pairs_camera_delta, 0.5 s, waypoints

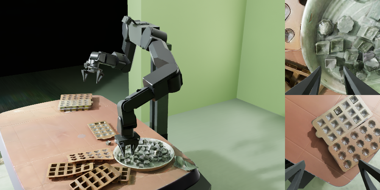R -344 -93 2175, -20 98 -8, -90 -15 41, 99. L -67 268 1486, 1 94 33, 91 -14 39, 39. Base. Camera 810, 0 -94 -34

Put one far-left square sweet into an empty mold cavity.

R: position x=+0 y=+0 z=+0 rotation rx=+0.0 ry=+0.0 rz=+0.0 grip=-1 | L: position x=+1 y=+2 z=-1 rotation rx=+0.0 ry=-0.3 rz=-0.2 grip=-1 | base forward=+0 left=+0 turn_left=+0.0
